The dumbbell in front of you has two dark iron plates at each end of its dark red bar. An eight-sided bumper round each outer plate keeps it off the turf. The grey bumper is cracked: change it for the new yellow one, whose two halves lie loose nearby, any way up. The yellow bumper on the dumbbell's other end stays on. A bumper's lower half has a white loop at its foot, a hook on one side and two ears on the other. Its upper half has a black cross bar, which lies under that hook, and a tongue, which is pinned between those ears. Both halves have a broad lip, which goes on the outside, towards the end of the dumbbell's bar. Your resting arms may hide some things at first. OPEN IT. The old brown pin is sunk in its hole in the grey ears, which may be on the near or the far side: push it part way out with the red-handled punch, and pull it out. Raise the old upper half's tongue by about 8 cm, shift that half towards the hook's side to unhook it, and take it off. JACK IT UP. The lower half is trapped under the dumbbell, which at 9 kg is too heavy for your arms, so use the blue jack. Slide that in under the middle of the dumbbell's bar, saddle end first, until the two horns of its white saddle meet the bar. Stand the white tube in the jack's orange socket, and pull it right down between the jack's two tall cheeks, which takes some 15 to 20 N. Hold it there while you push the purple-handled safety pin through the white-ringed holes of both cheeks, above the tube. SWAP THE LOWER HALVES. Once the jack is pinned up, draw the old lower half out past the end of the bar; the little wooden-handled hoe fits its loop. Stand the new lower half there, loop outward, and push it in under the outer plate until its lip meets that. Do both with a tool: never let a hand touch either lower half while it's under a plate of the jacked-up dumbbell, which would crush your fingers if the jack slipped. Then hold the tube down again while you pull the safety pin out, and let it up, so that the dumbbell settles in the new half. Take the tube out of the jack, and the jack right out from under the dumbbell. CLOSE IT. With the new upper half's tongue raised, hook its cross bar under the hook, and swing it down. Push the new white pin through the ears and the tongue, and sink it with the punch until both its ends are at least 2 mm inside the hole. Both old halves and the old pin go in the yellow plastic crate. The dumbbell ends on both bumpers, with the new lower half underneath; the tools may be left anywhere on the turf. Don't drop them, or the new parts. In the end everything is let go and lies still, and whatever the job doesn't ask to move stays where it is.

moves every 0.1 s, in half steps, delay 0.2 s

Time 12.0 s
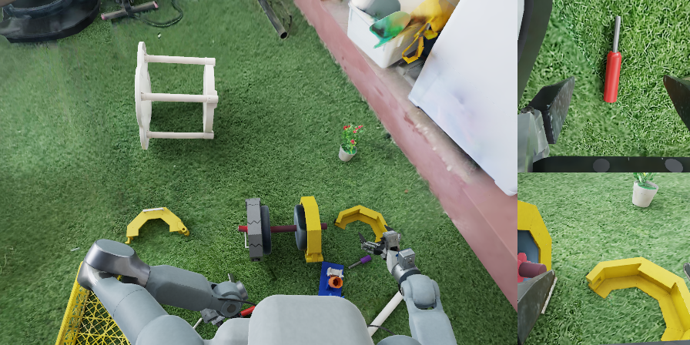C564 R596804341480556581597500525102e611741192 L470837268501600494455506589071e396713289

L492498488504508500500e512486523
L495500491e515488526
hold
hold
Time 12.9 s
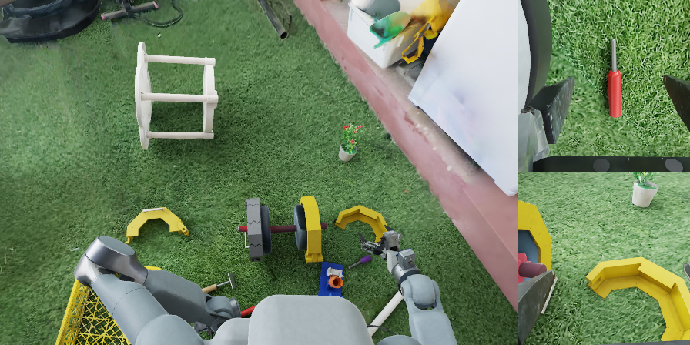C564 R596804341480556581597500525102e611741192 L466837264500600500464500593071e397711291

L526536516493500513480e577526559
L532546519492500515495e599530571
L533552530494500519500
L534556532497496520500
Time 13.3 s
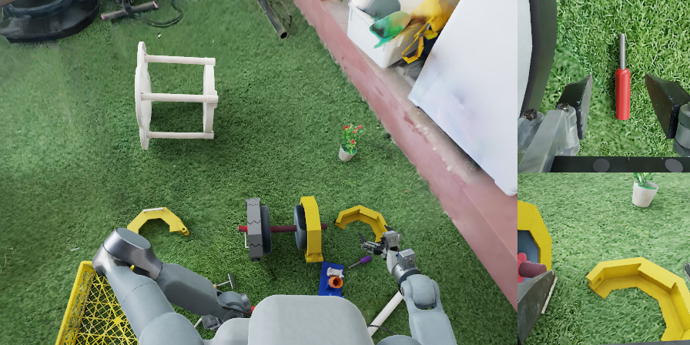C564 R596804341480556581597500525102e611741192 L470841264494600493464504593043e406715298

L535554525499494516500e604534537
L531552520501494515500e606524536
L510548520503500510500
L494548510
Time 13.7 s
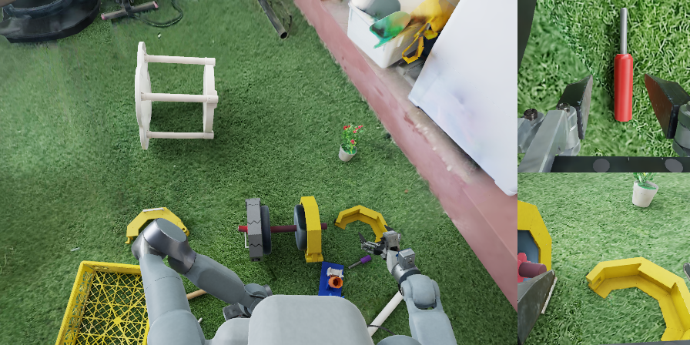C564 R596804341480556581597500525102e611741192 L478851267482598489461503592043e426723307

L482546496e535508507
L487544496e542504512
L487532505
L488522506
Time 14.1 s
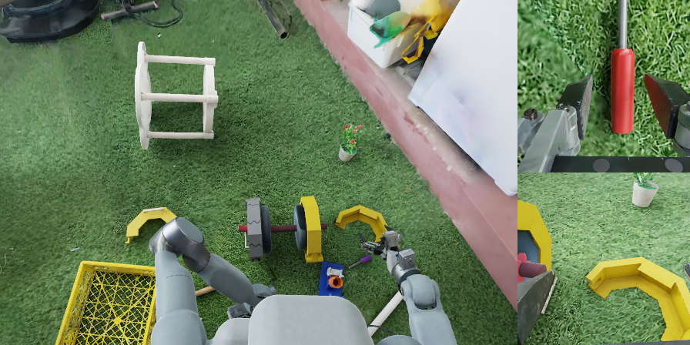C564 R596804341480556581597500525102e611741192 L478860268480597490461502592043e435726309

L497510499501498502460
L499504498501498502460e520496508
L501502497500500500470e518492509
L498502501500500500481
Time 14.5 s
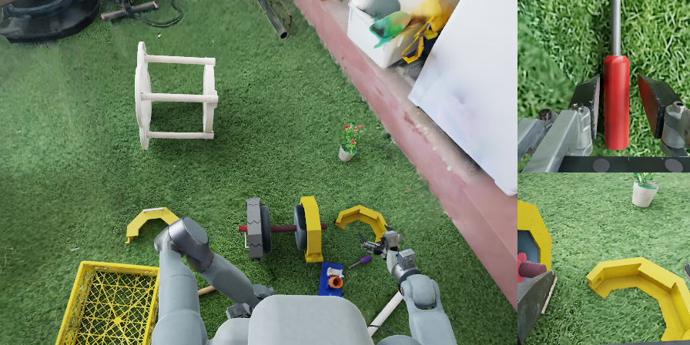C564 R596804341480556581597500525102e611741192 L477864269479597491461500592025e438726309

L496502502500500500481
L496502502500500500481
hold
hold
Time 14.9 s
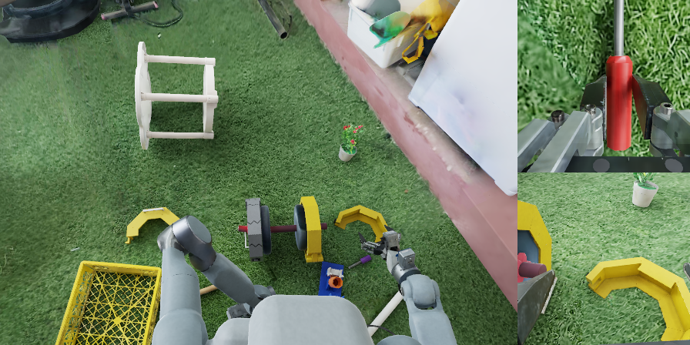C564 R596804341480556581597500525102e611741192 L477864268479597491461501592020e440725310

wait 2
L496486502
L496470502
L489454514502480499490
L485446528503462496490
L476452550504444496490e422442501
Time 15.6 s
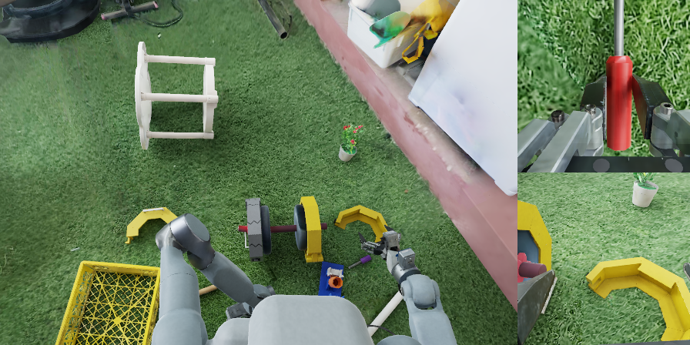C564 R596804341480556581597500525102e611741192 L476860269479597490459500591020e438722311

L474458560504434496490e414444490
L471462575505432497490
L473460579505430497490
L477460588503430496490
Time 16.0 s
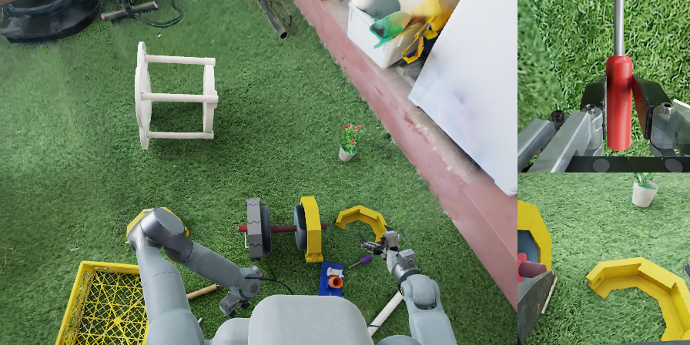C564 R596804341480556581597500525102e611741192 L471851279486598486426499567020e422712310

L476458595503430496490
L474460612501430497490
L475460618498430496490
L477462631498430496490e460484471
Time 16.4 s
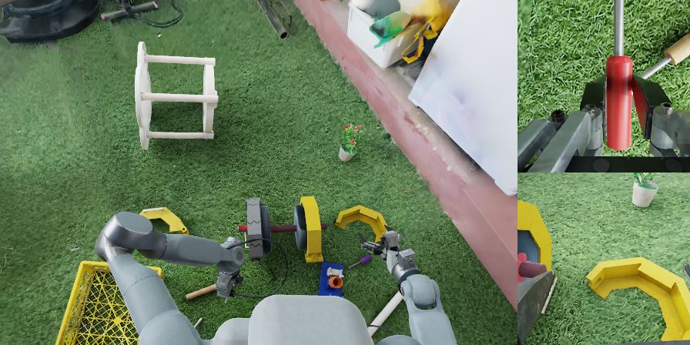C564 R596804341480556581597500525102e611741192 L466842295496598481402501522020e407704304

L477462635496432496490e472494476
L479466636492430493490
L478468639490430494490
L477472640489432492490
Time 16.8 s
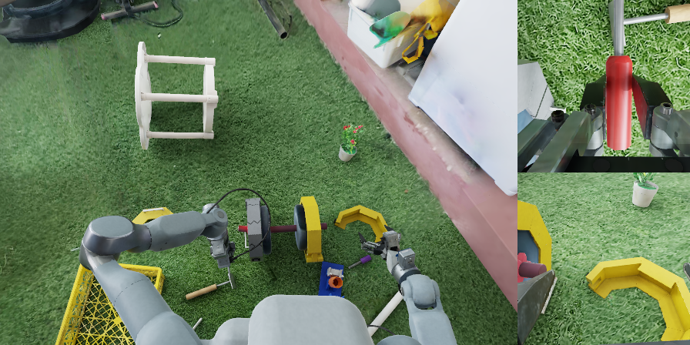C564 R596804341480556581597500525102e611741192 L464834319511597477404504472020e400700300

L480476638488432490490
L479484627487432488490e518536504
L479488618488432486490e521544503
L481492608486432482490
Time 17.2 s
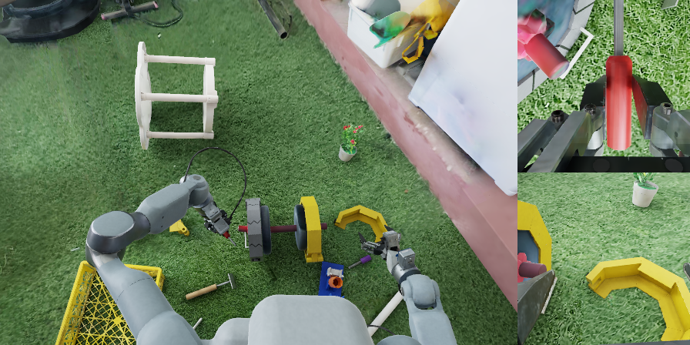C564 R596804341480556581597500525102e611741192 L461828345529593477429505430020e403702301

L478494603487432484490
L478500594489432483490
L479500582491436482490
L486504561495448485490
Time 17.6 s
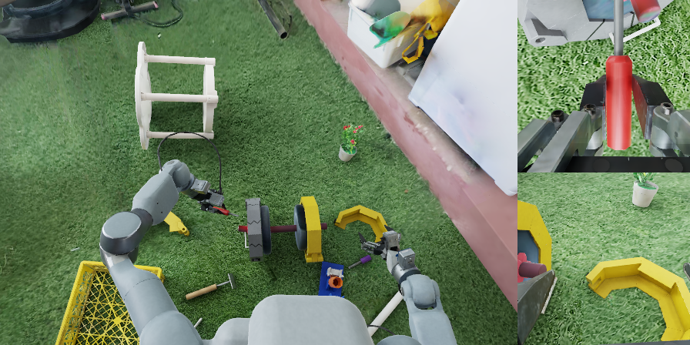C564 R596804341480556581597500525102e611741192 L460825366550586488471503404020e407710302

L495502547495460487490
L510502524498478492490
L516502510499492498490
L518500500
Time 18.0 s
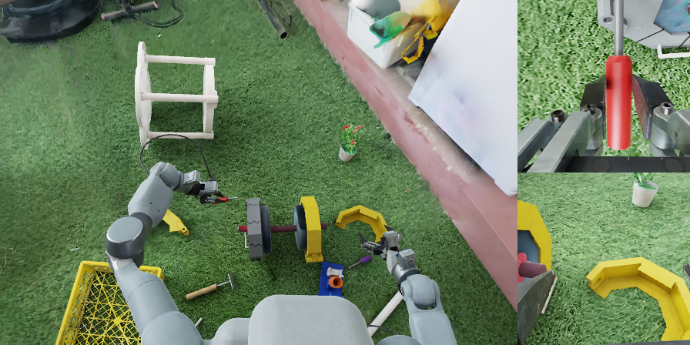C564 R596804341480556581597500525102e611741192 L459825377560580502502500400020e409715301

L507500501
hold
hold
hold
